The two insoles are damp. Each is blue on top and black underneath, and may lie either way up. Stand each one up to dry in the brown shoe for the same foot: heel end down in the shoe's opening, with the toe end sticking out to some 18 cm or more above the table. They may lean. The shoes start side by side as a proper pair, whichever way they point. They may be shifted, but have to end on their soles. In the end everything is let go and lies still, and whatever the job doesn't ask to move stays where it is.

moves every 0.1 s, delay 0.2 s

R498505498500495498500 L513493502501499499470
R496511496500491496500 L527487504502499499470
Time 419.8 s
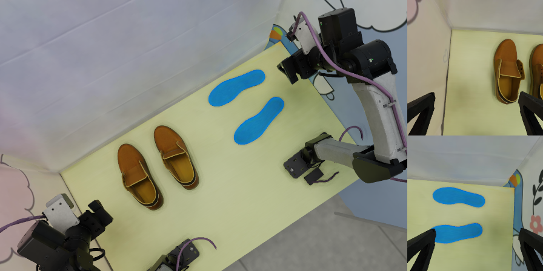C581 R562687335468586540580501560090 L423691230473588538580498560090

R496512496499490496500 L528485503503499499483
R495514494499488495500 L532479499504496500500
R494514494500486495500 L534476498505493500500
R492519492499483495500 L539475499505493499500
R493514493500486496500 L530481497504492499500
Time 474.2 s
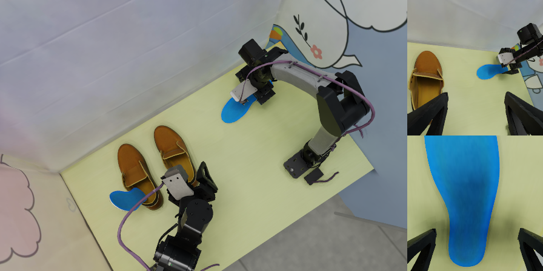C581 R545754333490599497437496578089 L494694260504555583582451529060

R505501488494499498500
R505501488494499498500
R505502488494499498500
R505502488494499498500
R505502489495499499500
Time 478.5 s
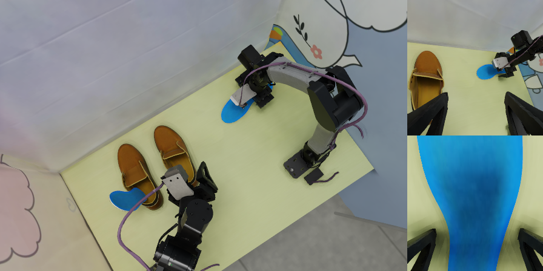C581 R546763331491599493437499578089 L494694260504555583582451529060

R500499500
hold
R501500498499500500495
R502501497498500499495
R502501497498500499494
R502501497498500499494
R502501497498500499494
R502501497498500499494
R501501498499500499494
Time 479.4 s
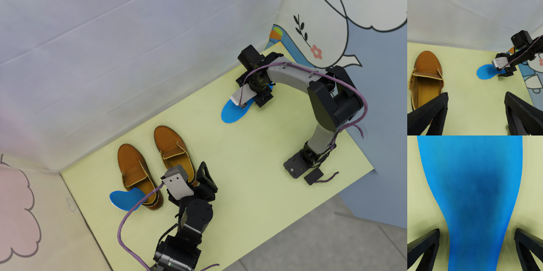C581 R546763331491599493437499578079 L494694260504555583582451529060

R501501498499500500494
R500500500500500500494
R500500500500500500494
R500500500500500500494
R500500500500500500494
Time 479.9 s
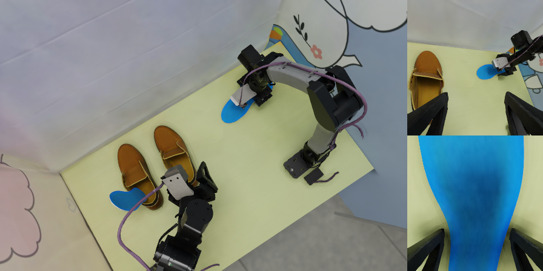C581 R546763331491599493437500577068 L494694260504555583582451529060

R500500500500500500494
R500500500500500500494
R500500500500500500494
R500500500500500500494
R500500500500500500495
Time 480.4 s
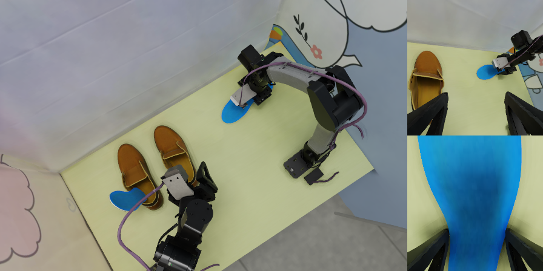C581 R546763331491599493437500577060 L494694260504555583582451529060

R500493499500500500495
R499486497500501501507
R496476487498503505500
R492467478497505509500
R489460470496507513500
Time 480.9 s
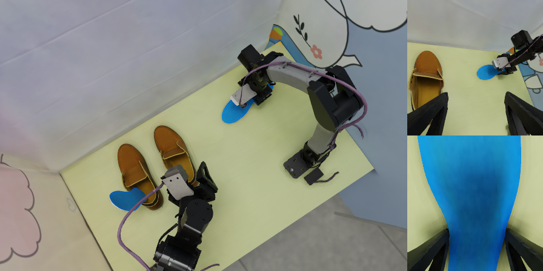C581 R547762330491599491437501578060 L494694260504555583582451529060

R492471473496506510500
R491478466493506510500
R488483462491507512500
R487482459491508513500
R481478459491508516500
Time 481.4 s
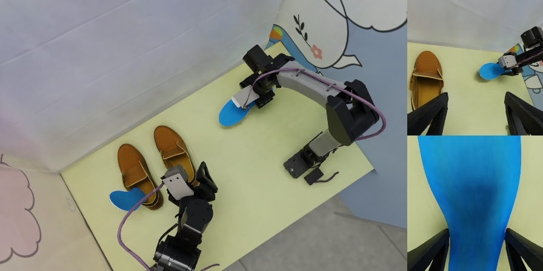C581 R543751321477597489442496581060 L494694260504555583582451529060

R477477460491509518500
R477481464491509517500
R473481466491509518500
R469479468490508519500
R468479470491508518500
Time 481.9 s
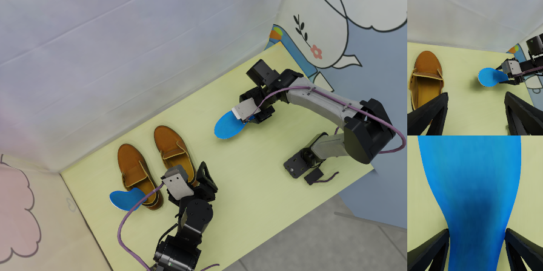C581 R538744306461590482449495586060 L494694260504555583582451529060

R465476471491507519500
R462474473491507519500
R459472474491507520500
R457471476491507521500
R456469478490507521500
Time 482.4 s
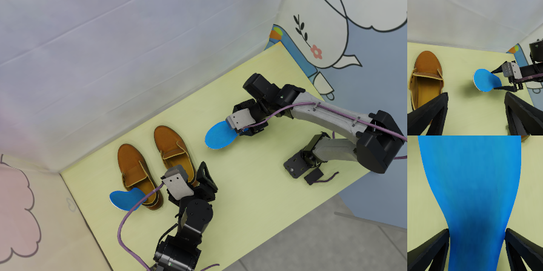C581 R527738294445580475455497589060 L494694260504555583582451529060

R456468480491507522500
R455465480490508524500
R456463479489508526500
R465465486491507523500
R470465490491506523500
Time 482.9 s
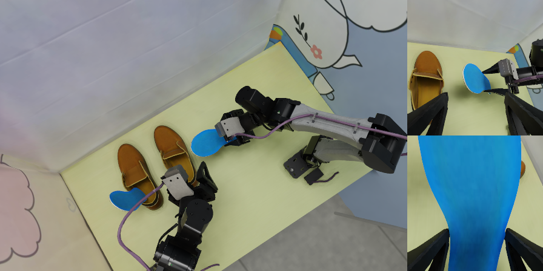C581 R514733284430565470461500592060 L494694260504555583582451529060

R475465491492506523500
R481468489493505520500 L500505509
R485469489495503518500 L501511517
R488470494497503515500 L502515523
R491475497499502513500 L501517524
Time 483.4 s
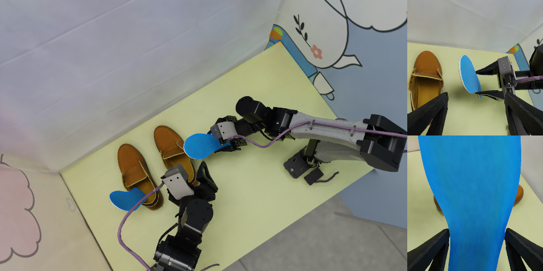C581 R508728280419551469467505594060 L495694262504555583582451529060

R493480499500501510500 L501513521
R494482499501501509500 L502509517
R495483499501501508500 L502506514
R495484499501501508500 L501506512
R495484499501500508500 L501507511
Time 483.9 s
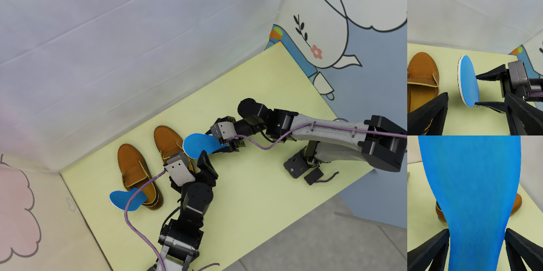C581 R506726279417547469468505595060 L495699269503556583582451530060

R495484499502500508500 L500508510
R495484499502500508500 L500508508
R495484499502500508500 L500508508
R495484499502500508500 L500508507
R495484499502500508500 L500507506
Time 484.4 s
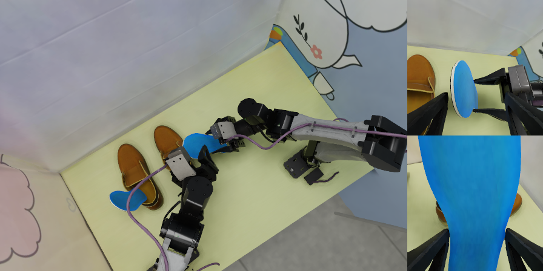C581 R506726279417547470468505595060 L496701272504555583581450530060

R496485499501500508500 L499506503
R497489499501501506500 L499505502
R498494500500501504500 L499505501
R499497500 L499505501
L498505501
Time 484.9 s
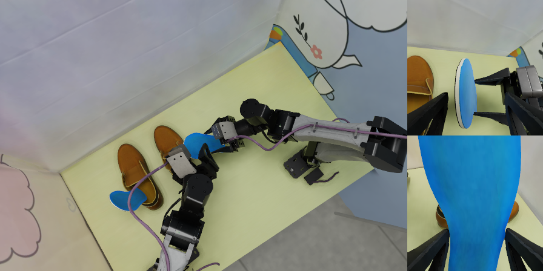C581 R505722279414542470468502595060 L496701274504555583581450529060

L498505501
L498505501
L499505501
L499505501
L499505501
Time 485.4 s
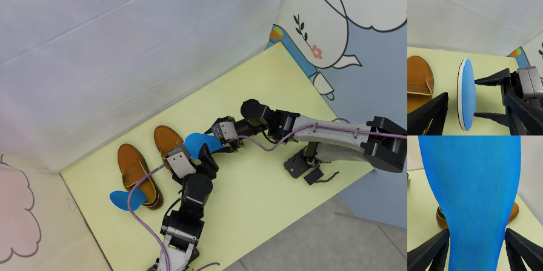C581 R505722279414541470468502595060 L496701274504555583581450529060

L499504500
L499504500
L500504500
L500504500
L499504500
L499504500
L500504500
L500503501
L499504501
L499504501
L499503500
L499503500
L500504500
L500503500
L500504500499501500460
L500504500499501500460
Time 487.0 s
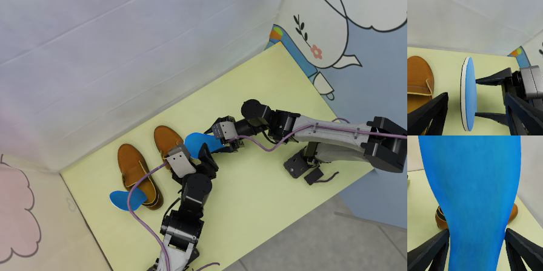C581 R505722279413540471469502595060 L496702274504555583582450529060

L499503500499501500460
L499503500499501501478
L499503500499501501490
L501502501
L502502501
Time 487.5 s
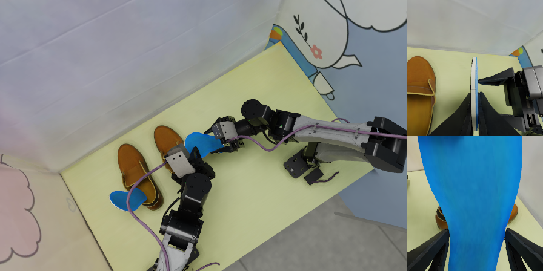C581 R505722279413540471469502595060 L495702274503556583582451529004

L502502501
L502502501
L502502501
R500501500500499499530 L502502501
R500501500500499499530 L502502501
R500501500500500499518
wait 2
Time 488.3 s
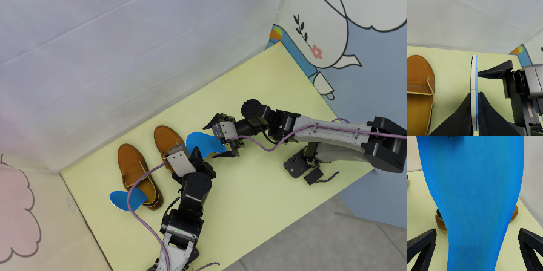C581 R505722279413540471469502595089 L496703274505556582582451529004

hold
R508497503
R516493506
R528486509
R537484511
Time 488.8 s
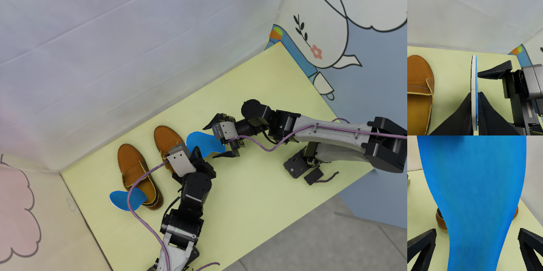C581 R507721280413541471469502595089 L496703274505556583582451528004

R532491504499497499500
R526499499498495497500 L497494496499500504497
R521504496497494496500 L495489493498500507497
R516505495497495496500 L493479485495499514497
R510501496497496498500 L491468479494499518497
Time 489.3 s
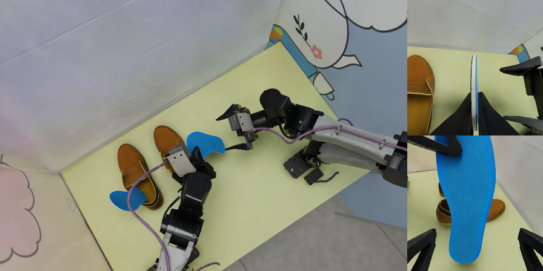C581 R516715284412540474471499596089 L495703273504557582583453529004

R505500494498496499500 L492471481495499516497
R503500495498497500500 L488480479493497518497
R502499496 L486488477491496519497
R502498497 L487487478492496518497
R502498497 L487486482493497518497
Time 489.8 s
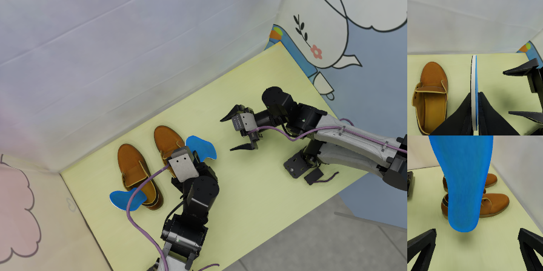C581 R519716284413541472470501595089 L494694268494561579590469530004

R501498497 L486490485493496518497
R501499497 L487492488493497518497
R501499497 L488492489494497516497
R501499497 L489494491496498512497
R501499497 L489493491496498513497
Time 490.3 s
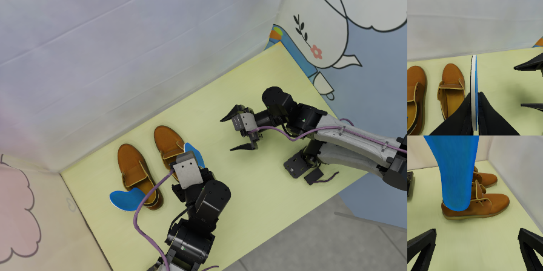C581 R519716284413541472470501595089 L492689264482563575594487533004

R502499497 L489491492496499514497
R501499498 L491490493497499513497
R501499499 L491492494497499512497
L491495494497499511497
L493496495498498509497
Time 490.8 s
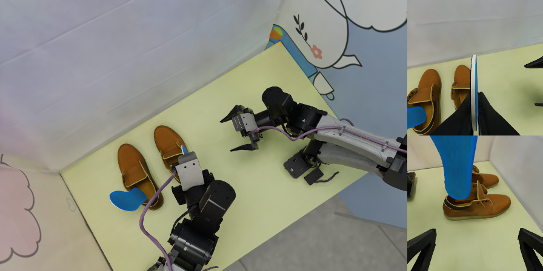C581 R519715284413540471468501595089 L490688263475563574595499533004

L494495496499498506497
L496494497500498505497
L496494497500499504497
L496494497500499503497
L496495497499499503497
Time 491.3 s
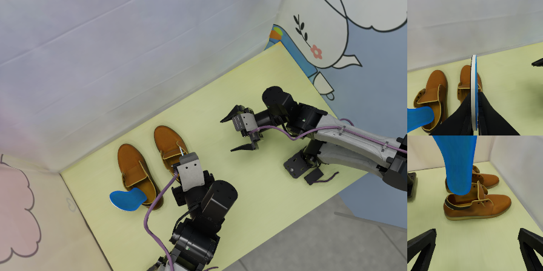C581 R519715284413540470468502595089 L489688262472563573594504533004

L496495497500499503497
L497495497
L497495497
L496495497
L496495497
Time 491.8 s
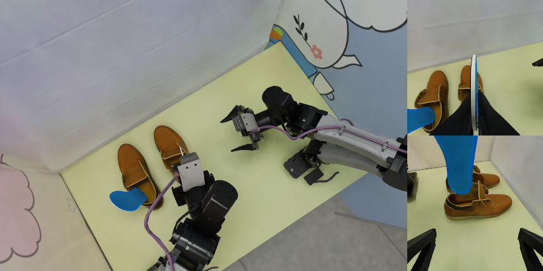C581 R519715284414540470468502595089 L489688262472563573595505532004

L497495497
L497495497
L496495497
L497495497
L496495497
L496495497
L496495497
L497495497
L497495497
L497495497
L497495498
L497495498
L498495498
L498495498
L498501495502499503497
L500508493504499504497
L499522493504499504497
